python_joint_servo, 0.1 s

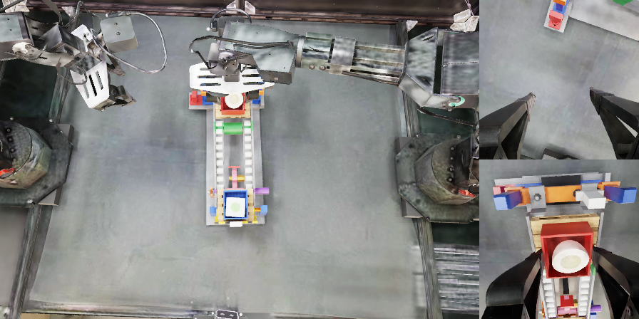R joints -12 26 -17 -7 80 75, 120 6 133, 12 1 -99, 7 -100 0, 48. L joints 24 -29 44 2 51 -3, 118 214 174, 16 -38 -91, -91 -42 1, 61. Camera -209 -11 784, 29 0 -96, 3 -100 1
right.servo_j([-0.206, 0.447, -0.301, -0.114, 1.396, 1.311])
right.gripper.move(0.048)
left.servo_j([0.423, -0.509, 0.773, 0.034, 0.897, -0.049])
left.gripper.move(0.061)

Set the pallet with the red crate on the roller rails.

right.servo_j([-0.206, 0.448, -0.302, -0.114, 1.397, 1.311])
right.gripper.move(0.062)
left.gripper.move(0.062)
